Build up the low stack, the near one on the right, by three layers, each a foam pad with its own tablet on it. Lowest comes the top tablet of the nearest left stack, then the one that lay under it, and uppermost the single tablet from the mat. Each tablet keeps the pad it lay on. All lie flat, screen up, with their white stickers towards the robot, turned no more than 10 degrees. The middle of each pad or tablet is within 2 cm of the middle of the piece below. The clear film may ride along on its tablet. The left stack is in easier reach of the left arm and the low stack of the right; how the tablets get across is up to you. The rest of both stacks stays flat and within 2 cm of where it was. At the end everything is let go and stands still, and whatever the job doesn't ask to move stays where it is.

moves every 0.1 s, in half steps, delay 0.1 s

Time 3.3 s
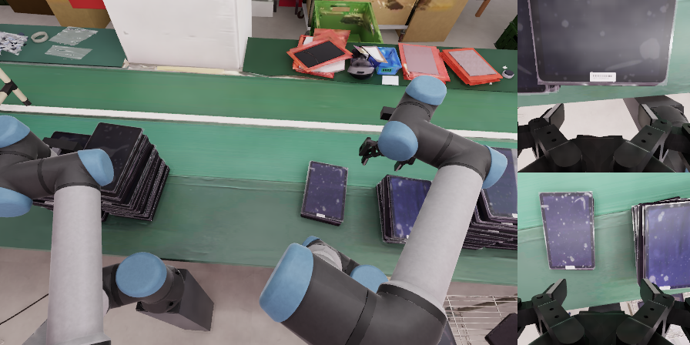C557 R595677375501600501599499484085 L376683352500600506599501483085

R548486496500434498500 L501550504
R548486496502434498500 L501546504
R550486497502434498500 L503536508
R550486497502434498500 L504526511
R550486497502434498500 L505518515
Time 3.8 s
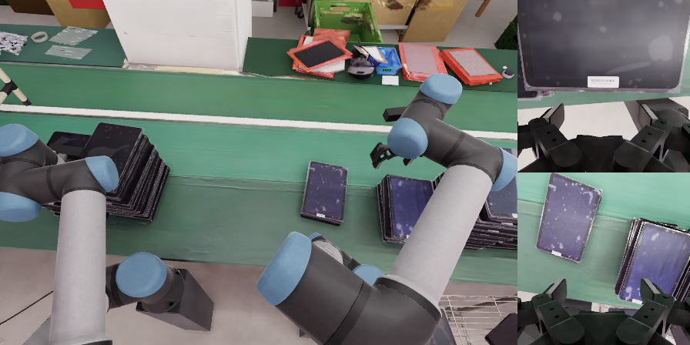C557 R601675375502600501599498515085 L376689353500600506599501483085

R548486498502436498500 L505510517
R548486498500436498500 L505508519
R548486498500436500500 L506504521
R548486498500434500500 L504504524
R548486498502434500500 L504502526
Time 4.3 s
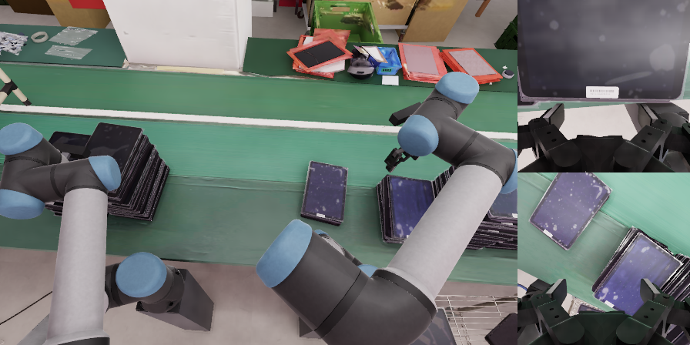C557 R609673374502600503587496550085 L377690356501600506599500483085

R548488498502434500500 L505500528
R548488498502434498500 L505498528
R548488498502434498500 L505498530
R548486498502434498500 L505498530
R548486498502434498500 L505498530
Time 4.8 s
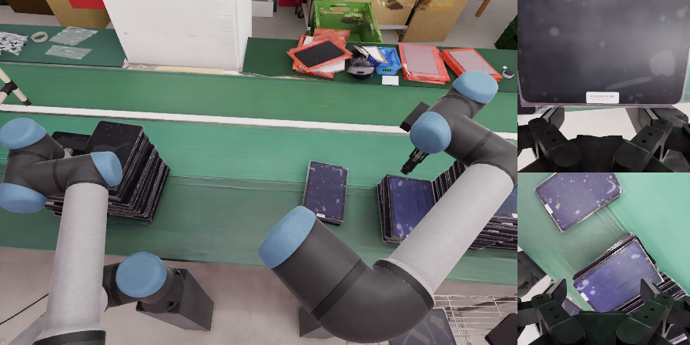C557 R616671374502600504564495576085 L377690359500600506599500483085

R550486497502436498500 L507498529
R548486498500436498500 L507498529
R500500500500500500500 L500500500
R500500500500500500500
R492502499500512500500 L499500496
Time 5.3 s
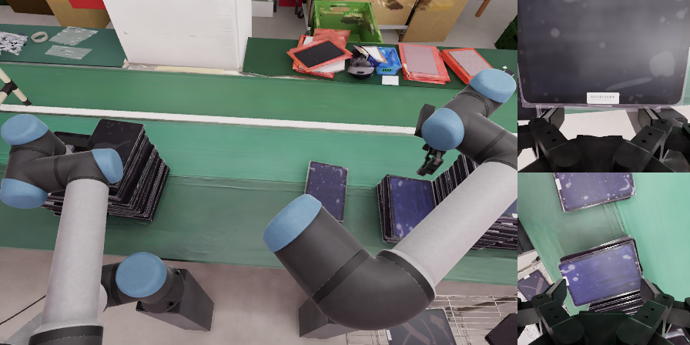C557 R621669374502600505544494589085 L377689361500600506599501483085

R494502499500508500500 L499500496
R496502499
hold
hold
hold
